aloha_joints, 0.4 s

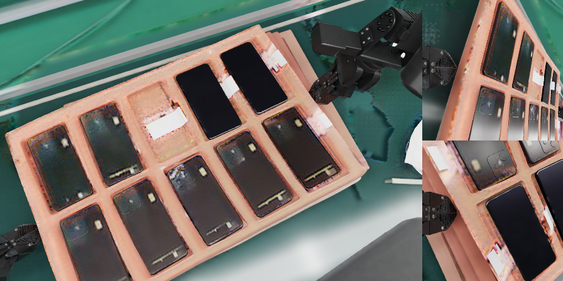R joints -7 -58 15 -113 1 51 65, 422 -319 83, 17 34 -93, 89 -46 0, 0. L joints 2 49 -5 -89 14 4 -65, 413 282 71, 29 -75 -59, -93 -35 0, 0. Camera 152 56 839, 34 -17 -93, -45 -89 0
[0.038, 0.849, -0.094, -1.547, 0.244, 0.062, -1.129, 0.00, -0.118, -1.004, 0.254, -1.975, 0.009, 0.894, 1.137, 0.00]

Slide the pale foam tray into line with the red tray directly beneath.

[0.038, 0.846, -0.092, -1.544, 0.241, 0.062, -1.130, 0.00, -0.117, -1.002, 0.254, -1.985, 0.012, 0.898, 1.138, 0.00]
